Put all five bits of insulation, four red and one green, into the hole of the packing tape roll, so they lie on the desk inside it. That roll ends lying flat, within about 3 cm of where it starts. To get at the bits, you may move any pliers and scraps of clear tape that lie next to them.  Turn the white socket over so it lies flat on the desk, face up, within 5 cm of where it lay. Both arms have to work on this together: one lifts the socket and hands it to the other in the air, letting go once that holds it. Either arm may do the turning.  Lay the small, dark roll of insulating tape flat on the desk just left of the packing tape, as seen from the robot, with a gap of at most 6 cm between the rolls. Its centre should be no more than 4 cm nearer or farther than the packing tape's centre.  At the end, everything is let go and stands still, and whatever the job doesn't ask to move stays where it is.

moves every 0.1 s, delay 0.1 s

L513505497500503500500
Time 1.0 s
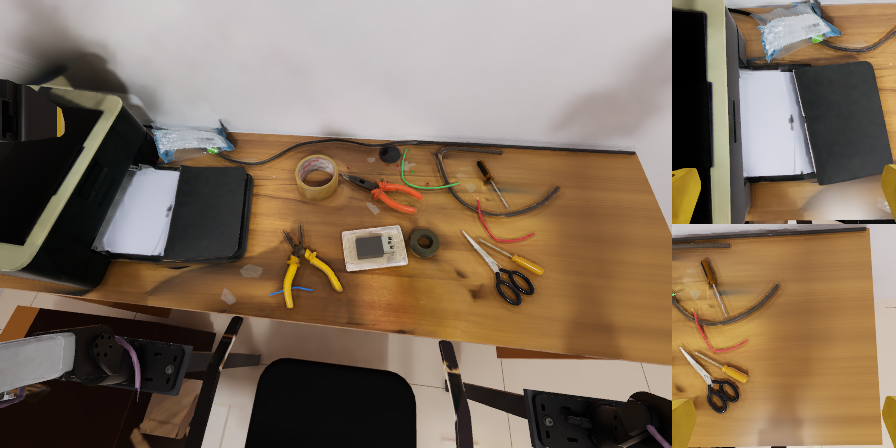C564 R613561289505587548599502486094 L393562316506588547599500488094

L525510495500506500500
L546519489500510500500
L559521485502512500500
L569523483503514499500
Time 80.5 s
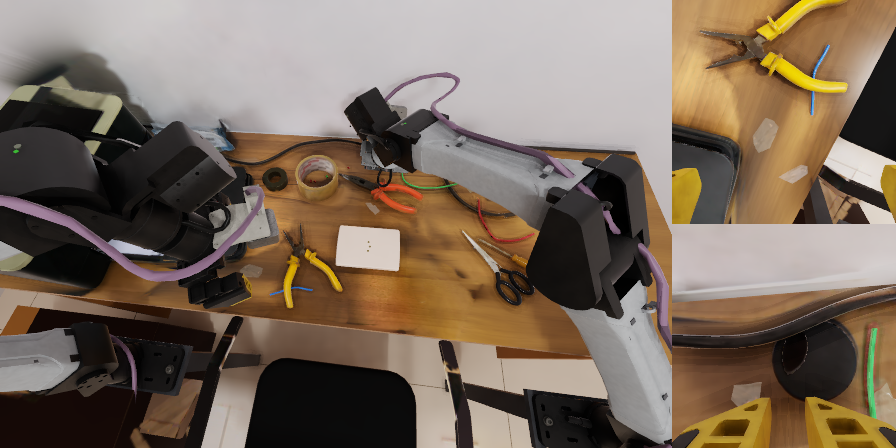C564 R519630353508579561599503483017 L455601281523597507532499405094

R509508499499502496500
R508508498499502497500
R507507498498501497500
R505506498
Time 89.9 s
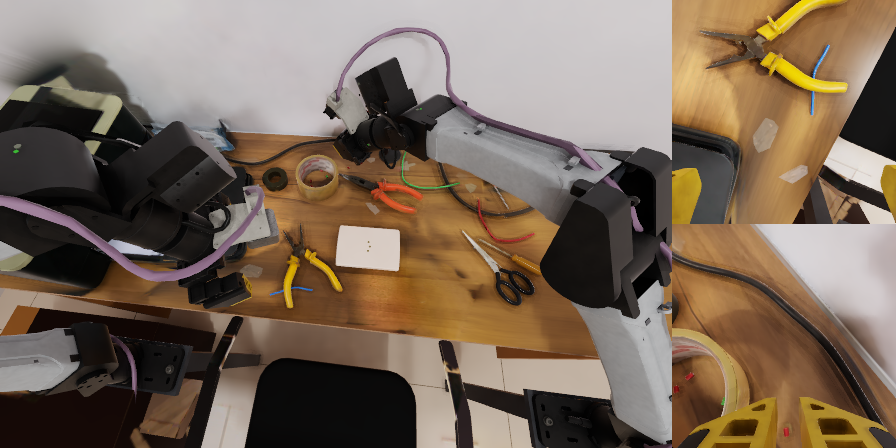C564 R494618352447570548565496576011 L455601281523597507532499405094

R505538496492498496500
R505534497493499497500
R505532498493500497500
R505531498494500497500
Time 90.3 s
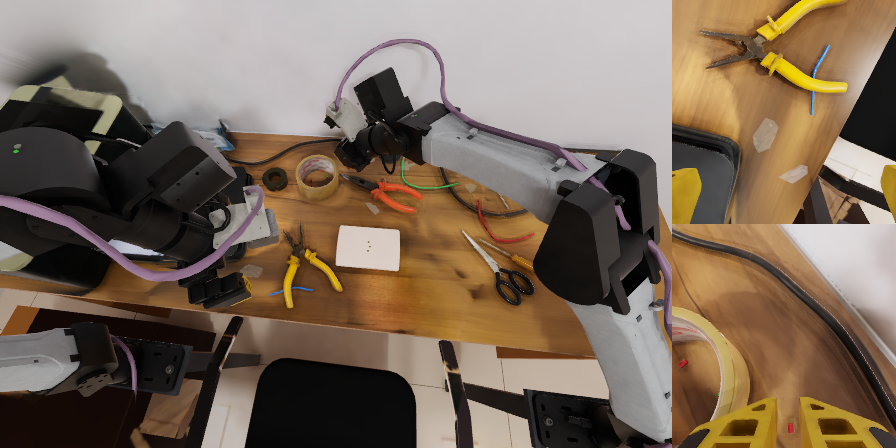C564 R494623351448572545563497577011 L455601281523597507532499405094

R505531498494500497500
R505531498494500497500
R505531498493500497500
R505530498494500497500
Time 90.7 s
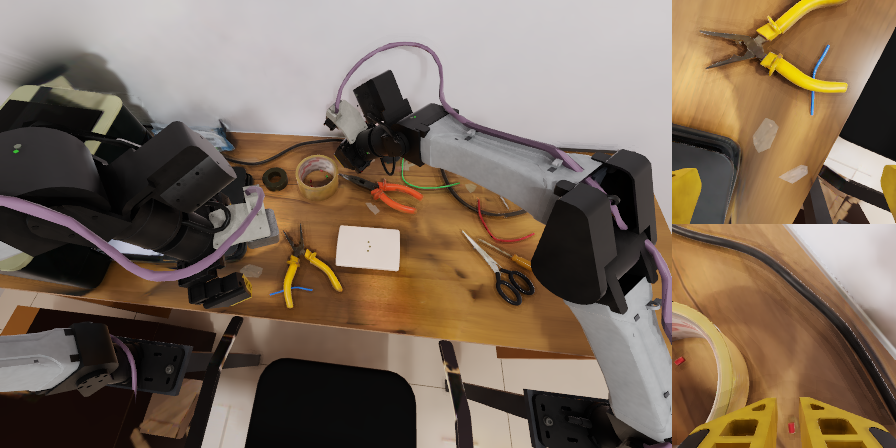C564 R494624351448573545563497577011 L455601281523597507532499405094

R505528498494500498500
R504524499495500498500
R504523499495500498500
R504523499495500498500
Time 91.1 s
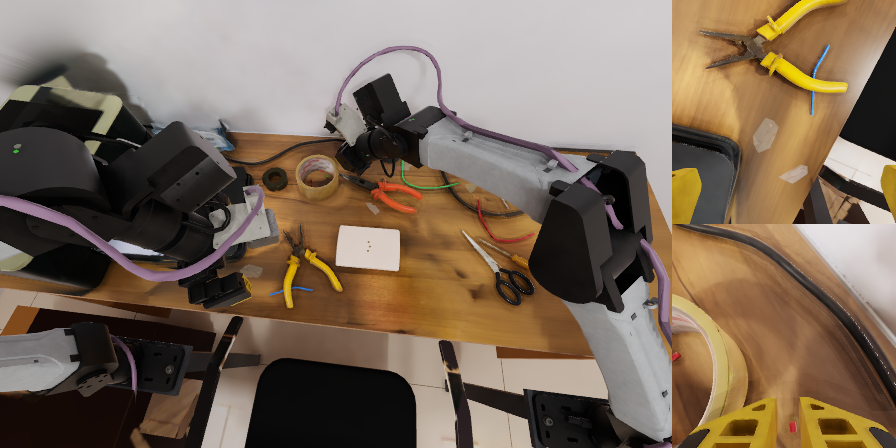C564 R495626351449574544563498577011 L455601281523597507532499405094

R504520499495500499500
R503512500497500499500
hold
R499494502
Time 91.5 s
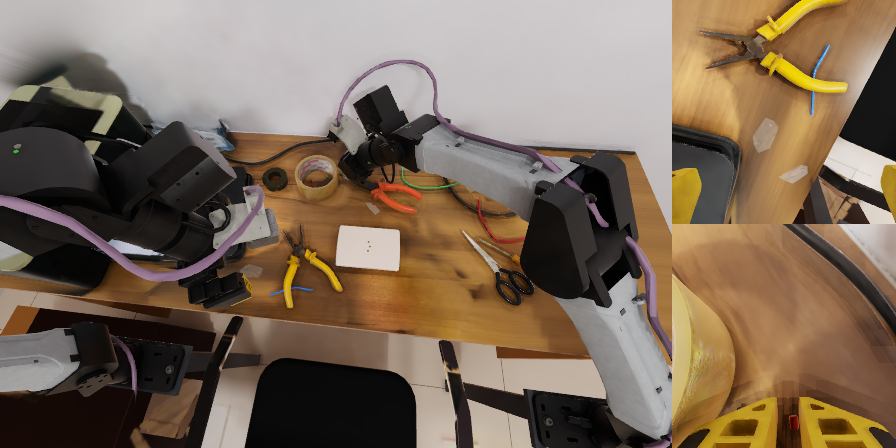C564 R496634350451577540563500578011 L455601281523597507532499405094

R498493502
R499496501
R499497500
R500498500
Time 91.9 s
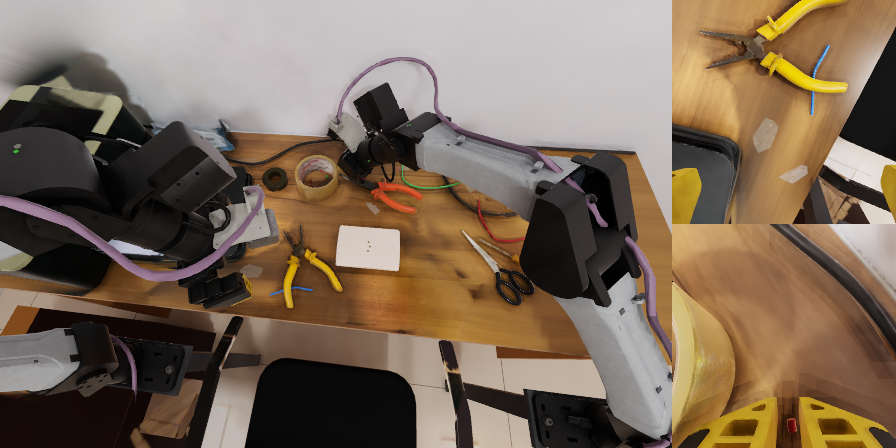C564 R496632351450577540563500578011 L455601281523597507532499405094

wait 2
R502504499499500500504
R505510498
R505512498498500499500
R505514498
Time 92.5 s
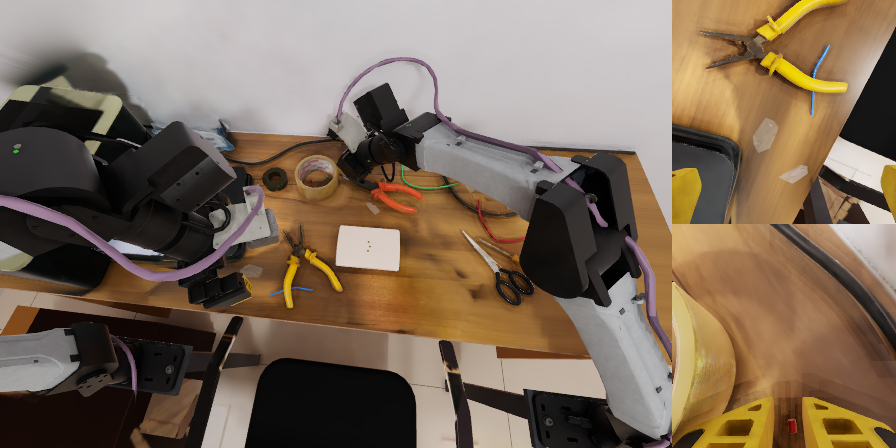C564 R496633350450577540563500578014 L455601281523597507532499405094

R504512498
R503514497498500498500
R503517497497500498500
R503518497497500498500
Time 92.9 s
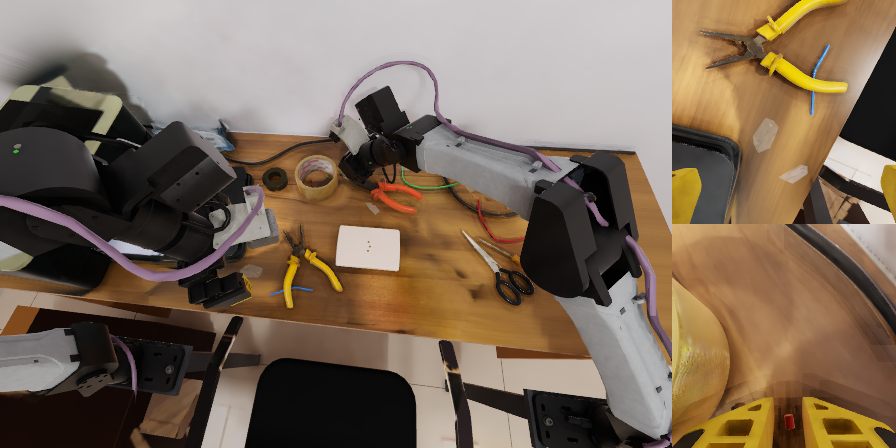C564 R497634350451577540563501577014 L455601281523597507532499405094

R503517497497500498500
R503516497498500498500
R502512498498500498485
R502509498499500499485
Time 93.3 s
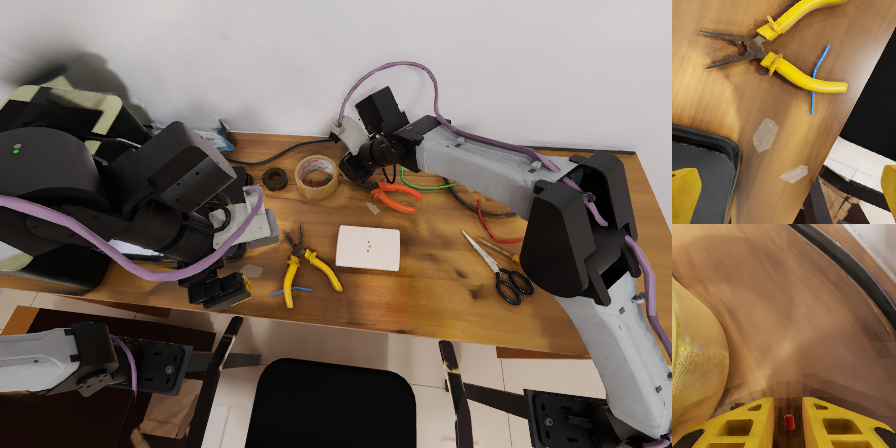C564 R497635350451577540563501578009 L455601281523597507532499405094

R502503499
R501499499500500500500
R500485501502500501500
R499472501504500503497
R497453503507500504497
R496435504510500506497
R491424502511501508497
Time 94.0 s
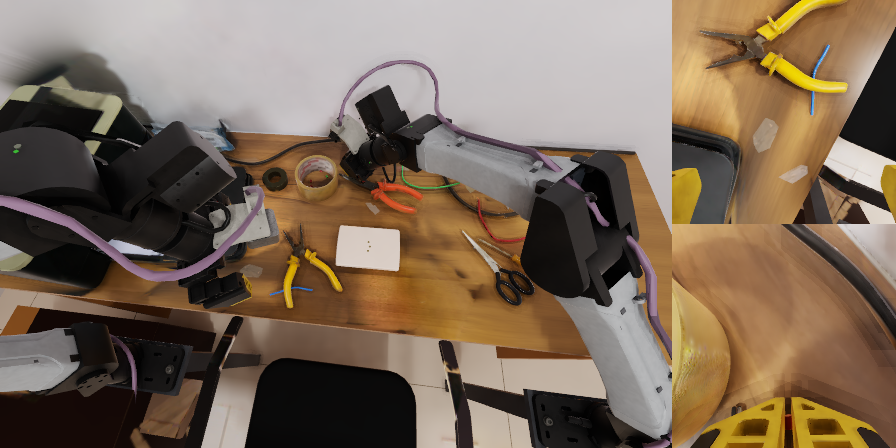C564 R496632351450577540563500578003 L455601281523597507532499405094

R486422500512501509497
R474435491510504508497
R462449483508507508497
R452465475505509508497
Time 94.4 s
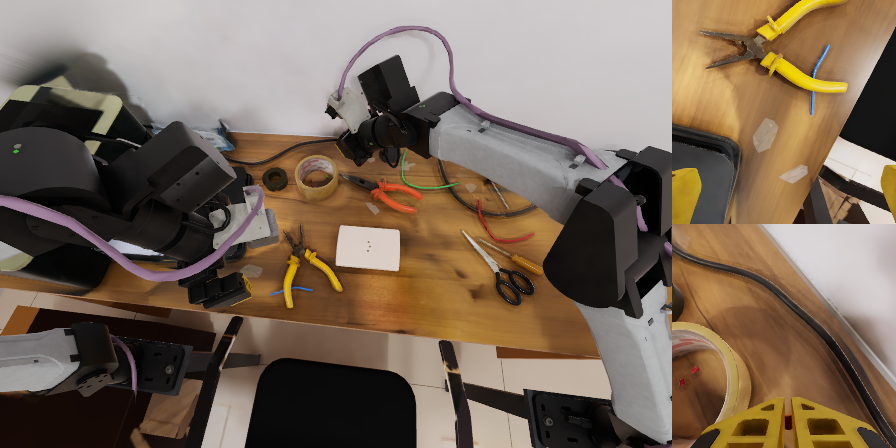C564 R493616351446570547564498576003 L455601281523597507532499405094

R449474472504510508497
R464482483503510507497
R479490495502510505497
R493503504501509502497
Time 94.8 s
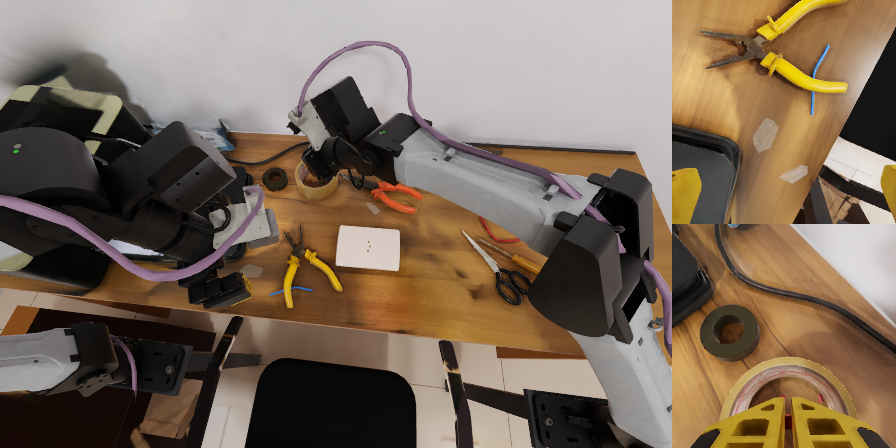C564 R477613340445568549566500575003 L455601281523597507532499405094

R501516509500508500497
R502526507499506498497
R502530504498504497497
R502526503498503498497
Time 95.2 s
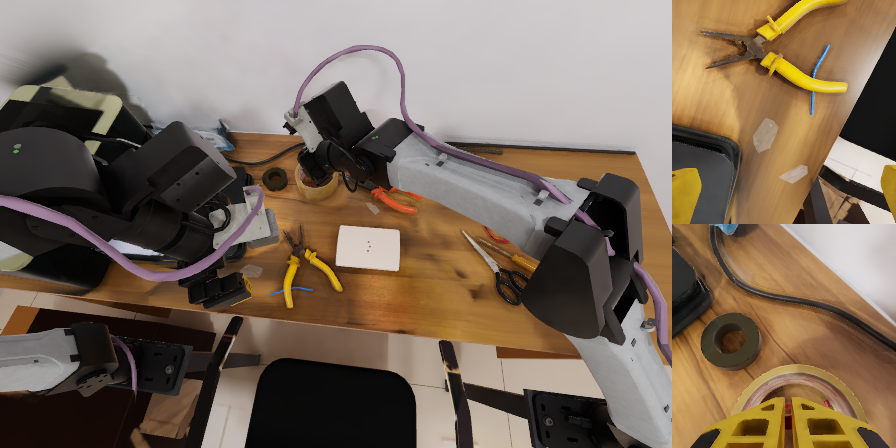C564 R476615340447568551570500572003 L455601281523597507532499405094

R501520503499503498497
R501517503499503499497
R501516503499503499497
R501515503499503499497
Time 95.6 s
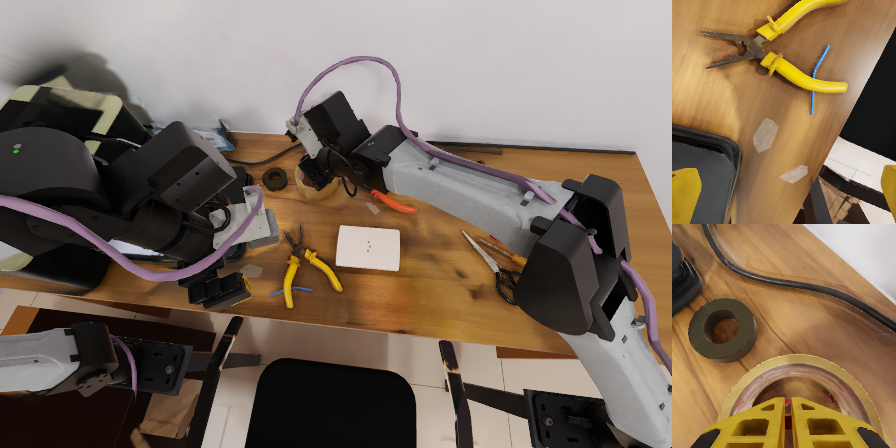C564 R476620340448570550570501571003 L455601281523597507532499405094

R501514503
R501513503
R501513503
R501512503
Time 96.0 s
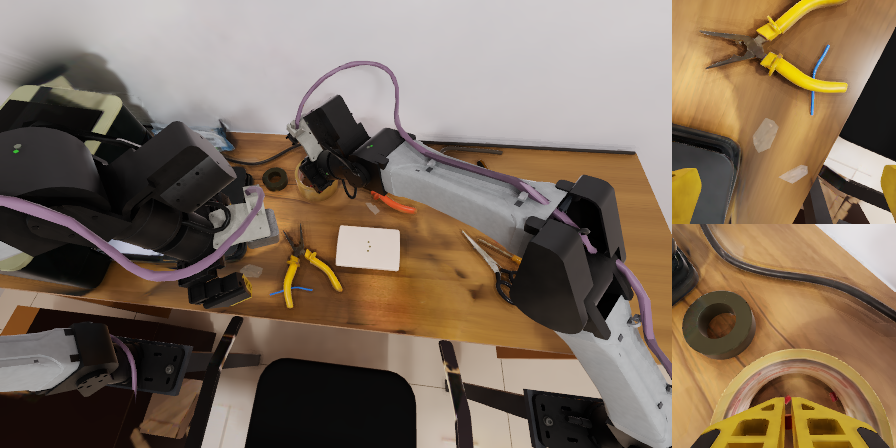C564 R476621340449570550570501571003 L455601281523597507532499405094

R501512503
R502514502499503498497
R502514502499502498497
R502513502499502498497
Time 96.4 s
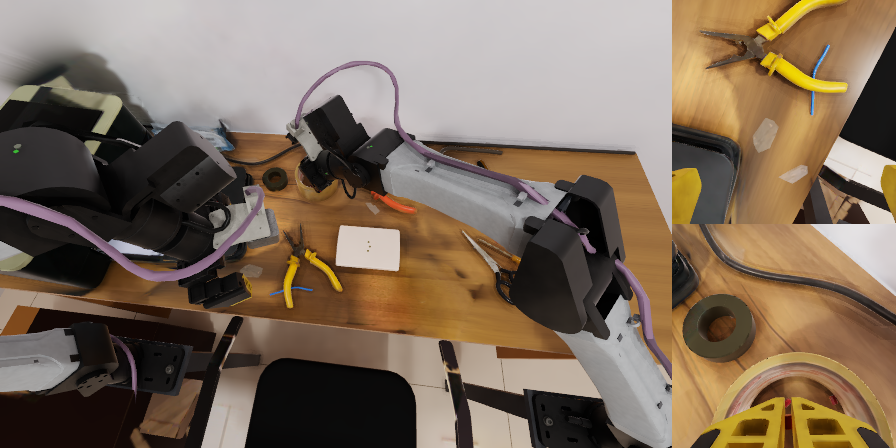C564 R476622340449570550570501571003 L455601281523597507532499405094

R501508502
R501501502
R500497501
R499495501
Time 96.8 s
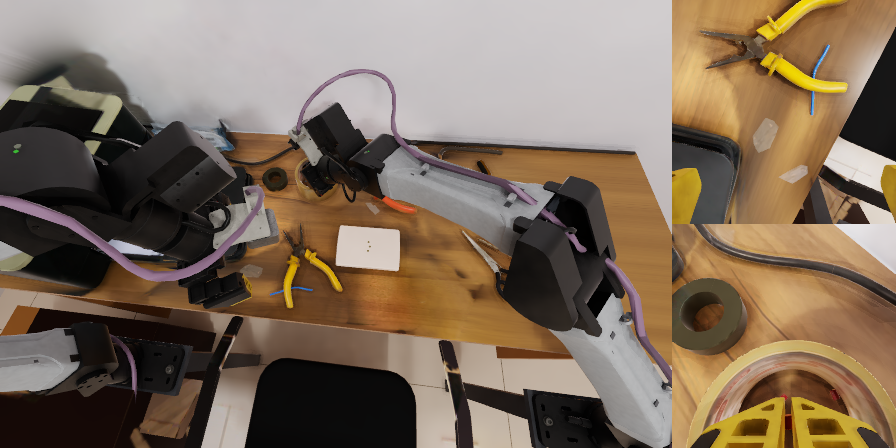C564 R477626341451572550571500570003 L455601281523597507532499405094

R499496501
R499496500
R500498500
hold
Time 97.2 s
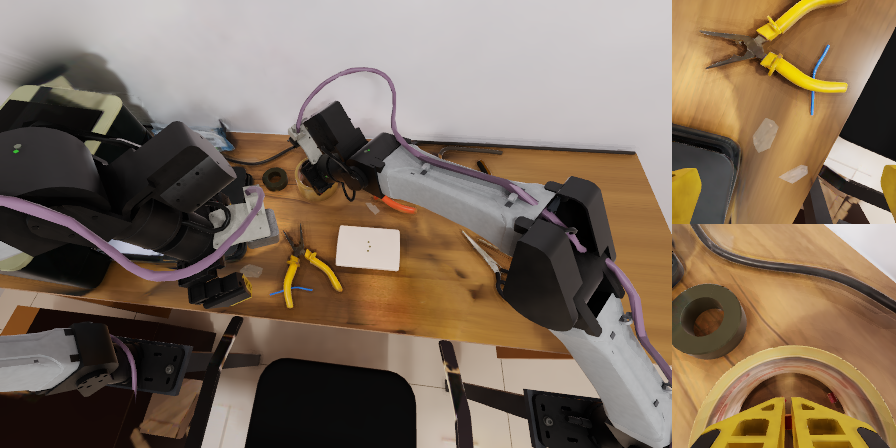C564 R477625341451571550572500570003 L455601281523597507532499405094

hold
R500499499500500500514
R500499499500500500509
R500499499500500500505
hold
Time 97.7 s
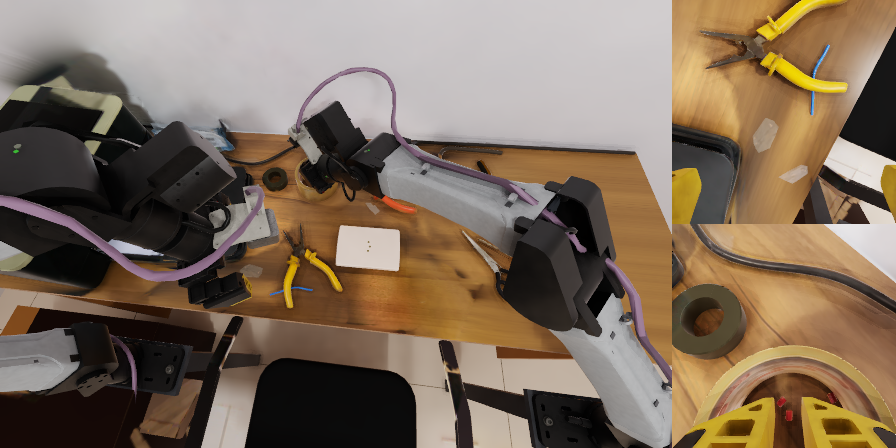C564 R477625341451571550572500570012 L455601281523597507532499405094

hold
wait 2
R500487500502500502500
R500474501503500503500
R500458501505500505500
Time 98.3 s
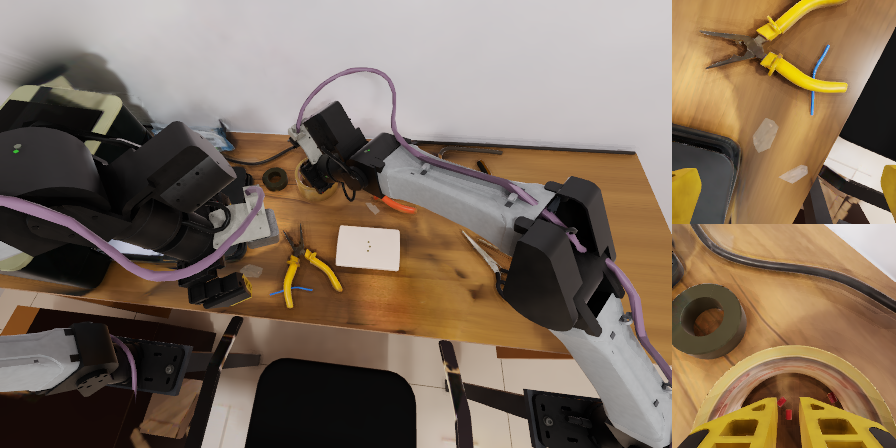C564 R477625341451571550572500570011 L455601281523597507532499405094

R499440501507500507500
R506431494506500506500
R513431487503500503500
R521446479498500498540
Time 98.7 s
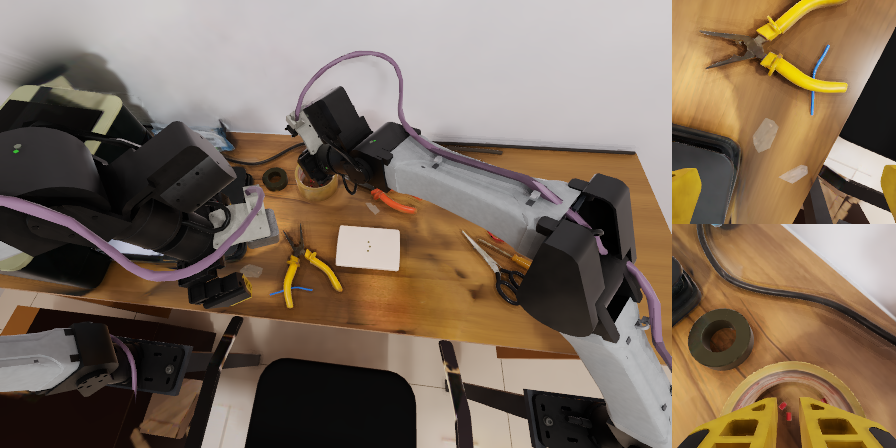C564 R477614341448567553572500570011 L455601281523597507532499405094

R525463475494500494540
R526481474492500492540
R525492476491500491540
R522496479492500492534
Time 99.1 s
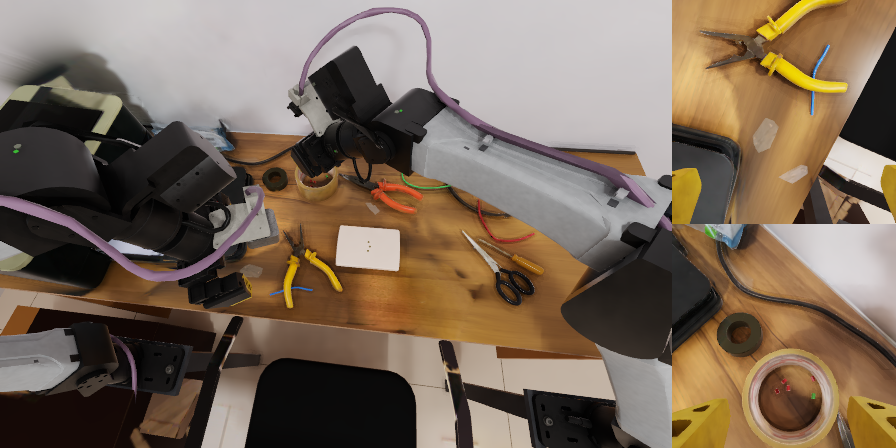C564 R482601335450570551572500570069 L455601281523597507532499405094

R519493482494500494515
R517488484495500496500
R516485486496500497500
R512484489
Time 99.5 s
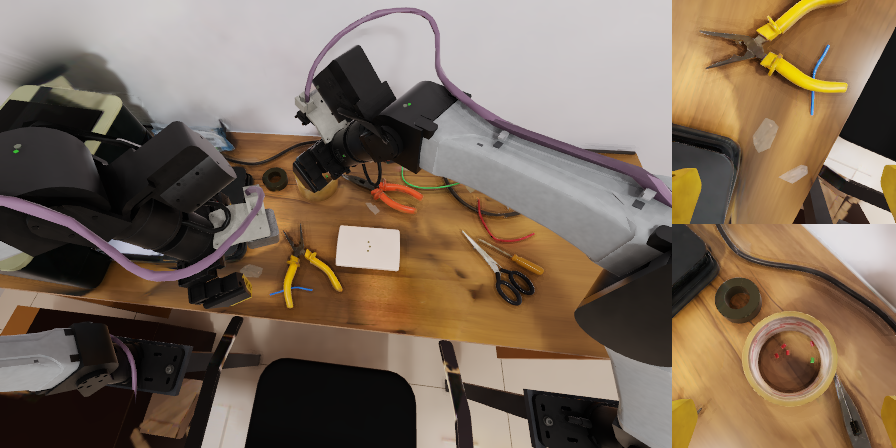C564 R487602331455577546572500570093 L455601281523597507532499405094

R508486493
R506488495
R505488496
R504487497
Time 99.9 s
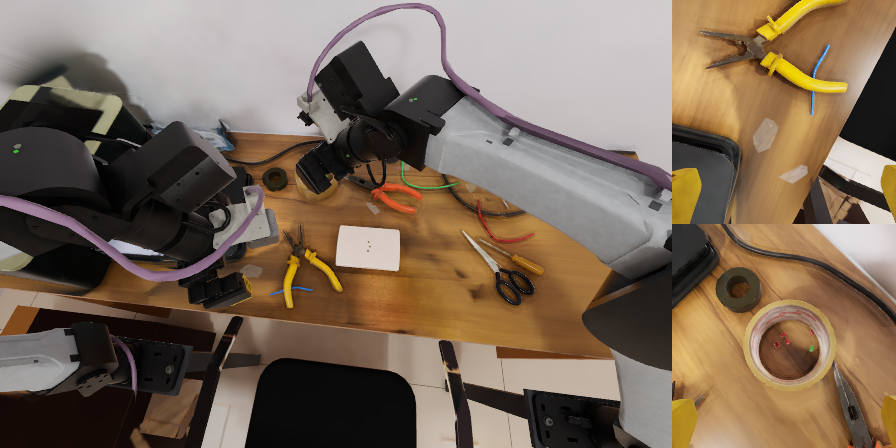C564 R488602329457578544572500570093 L455601281523597507532499405094

R504487497
R503488498
R502491499
R502497500
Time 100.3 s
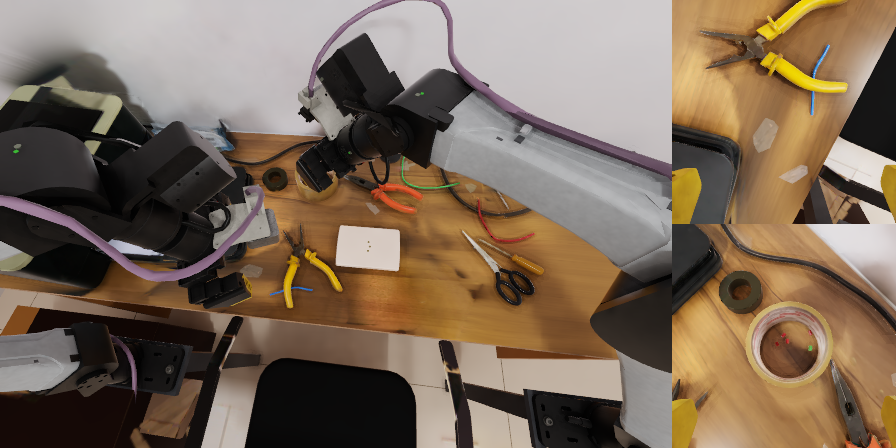C564 R489598329456578545572500570093 L455601281523597507532499405094

R501503500
R500504500
R500504500
R499503500
